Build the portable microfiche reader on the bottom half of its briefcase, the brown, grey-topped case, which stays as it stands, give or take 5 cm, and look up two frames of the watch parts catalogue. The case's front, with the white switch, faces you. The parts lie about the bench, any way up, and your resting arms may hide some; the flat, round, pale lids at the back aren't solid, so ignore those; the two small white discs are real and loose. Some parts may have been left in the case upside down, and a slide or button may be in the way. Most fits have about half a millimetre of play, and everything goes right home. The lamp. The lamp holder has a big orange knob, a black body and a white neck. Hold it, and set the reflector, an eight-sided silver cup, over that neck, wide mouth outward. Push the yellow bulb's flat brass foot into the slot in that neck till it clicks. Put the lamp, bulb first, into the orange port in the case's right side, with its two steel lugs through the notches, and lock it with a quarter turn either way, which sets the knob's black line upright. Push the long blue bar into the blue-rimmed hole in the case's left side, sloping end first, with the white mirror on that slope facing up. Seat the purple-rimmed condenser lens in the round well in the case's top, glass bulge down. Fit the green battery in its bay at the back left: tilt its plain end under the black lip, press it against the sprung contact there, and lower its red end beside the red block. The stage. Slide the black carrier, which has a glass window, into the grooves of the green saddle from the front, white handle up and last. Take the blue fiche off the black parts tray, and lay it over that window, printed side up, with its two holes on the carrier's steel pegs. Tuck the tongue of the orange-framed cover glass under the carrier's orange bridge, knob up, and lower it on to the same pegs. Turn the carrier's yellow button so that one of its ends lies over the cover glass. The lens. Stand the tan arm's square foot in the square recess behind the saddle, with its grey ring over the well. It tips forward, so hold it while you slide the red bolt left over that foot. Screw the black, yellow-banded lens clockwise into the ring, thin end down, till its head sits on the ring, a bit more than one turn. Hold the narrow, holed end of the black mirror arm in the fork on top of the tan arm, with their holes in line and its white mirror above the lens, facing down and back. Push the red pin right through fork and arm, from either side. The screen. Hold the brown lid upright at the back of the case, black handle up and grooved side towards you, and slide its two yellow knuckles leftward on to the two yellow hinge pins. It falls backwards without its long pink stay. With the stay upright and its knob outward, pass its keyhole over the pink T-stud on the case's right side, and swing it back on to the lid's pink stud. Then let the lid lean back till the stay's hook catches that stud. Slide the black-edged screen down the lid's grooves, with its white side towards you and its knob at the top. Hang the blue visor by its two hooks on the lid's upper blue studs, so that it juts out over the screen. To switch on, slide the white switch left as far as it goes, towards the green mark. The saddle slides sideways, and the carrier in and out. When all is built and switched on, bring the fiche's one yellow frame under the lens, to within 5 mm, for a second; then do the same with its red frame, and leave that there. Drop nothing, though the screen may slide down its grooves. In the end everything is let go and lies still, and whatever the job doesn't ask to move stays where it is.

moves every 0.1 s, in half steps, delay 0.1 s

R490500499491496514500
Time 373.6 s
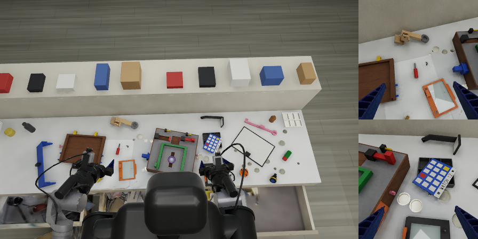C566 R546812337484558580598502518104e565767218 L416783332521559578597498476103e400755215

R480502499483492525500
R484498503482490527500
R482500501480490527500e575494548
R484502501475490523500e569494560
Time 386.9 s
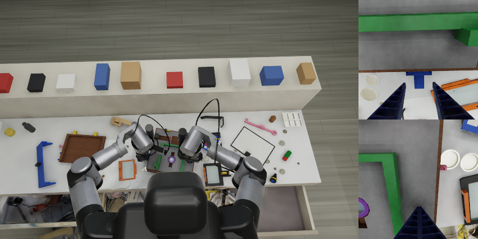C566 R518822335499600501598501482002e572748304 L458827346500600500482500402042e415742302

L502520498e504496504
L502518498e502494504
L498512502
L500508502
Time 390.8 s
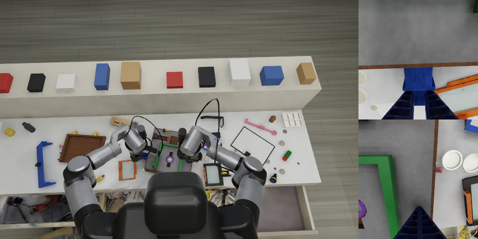C566 R517822336498600501598502482002e572748304 L449834348501600500480500402016e411739302

R504504496 L468502506e488484501
R504504496 L476502505e488482503
R504502498 L476502507
R504502498 L478502505
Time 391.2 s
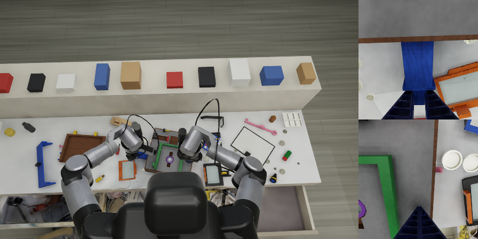C566 R517822336498600501598502482002e572748304 L444834349500600499481499402016e409737302

R504504496 L476502505
R504504496 L476504505
R504504498 L478504505
R504502496 L476502505
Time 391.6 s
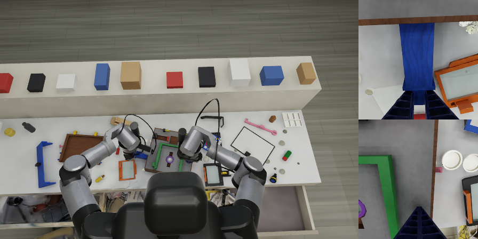C566 R517822336498600501598502482002e572748304 L441834350500600499480499402016e408736302

R504502496 L476502505e490484501
R504504498 L478504505e490484501
R504504498 L474502505
R504502496 L474502505
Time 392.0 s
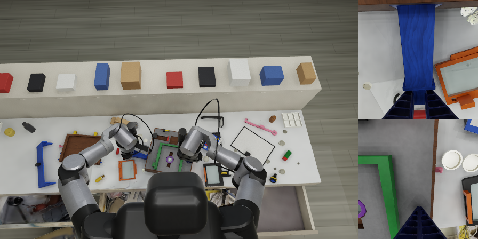C566 R517822336498600501598502482002e572748304 L437834350500600499480499402016e407734302

R504502496 L476502505
R504504498 L478504503
R504504498 L476504505
R504504496 L474504505
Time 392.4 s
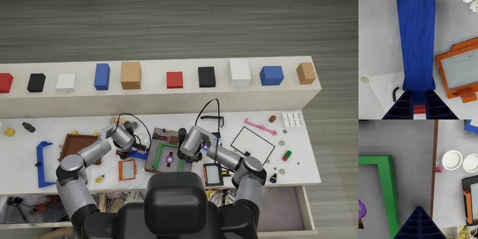C566 R517822336498600501598502482002e572748304 L434834351500600499480499402016e406733302

R504502496 L474502505e492486500
R504502498 L474502503e492484502
R504504498 L472502504
R504504496 L476502505
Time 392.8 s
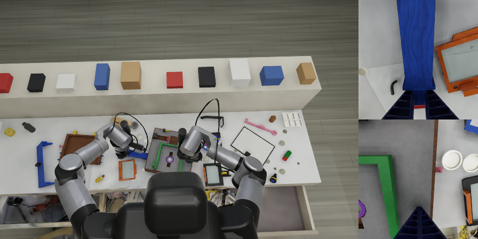C566 R517822336498600501598502482002e572748304 L430834351500600499481499402016e405731302

R504502496 L480502505
R504502498 L482502503
R504504498 L484504501
R504504496 L486504503
